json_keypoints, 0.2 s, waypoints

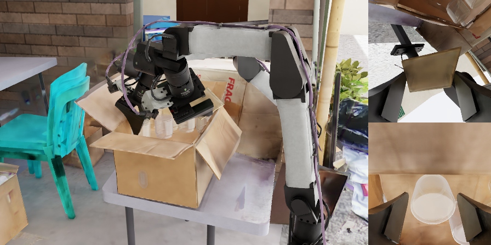R 517 -77 193, 45 -1 -89, 0 -100 1, 77. L 294 38 333, 0 -62 -78, 60 -63 50, 76. Camera 72 996 693, 25 -89 -39, -96 -27 -1
{"right": {"points": [462.7, -76.5, 299.5, 517.2, -28.6, 192.3, 517.4, -125.9, 193.1]}, "left": {"points": [294.2, 112.7, 426.7, 322.6, 7.8, 356.8, 265.1, 67.9, 309.0]}}

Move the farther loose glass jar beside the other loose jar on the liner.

{"right": {"points": [461.9, -76.2, 299.8, 516.6, -27.4, 192.9, 516.8, -125.7, 193.3]}, "left": {"points": [294.8, 113.0, 426.1, 320.8, 9.9, 354.8, 267.5, 65.7, 310.3]}}
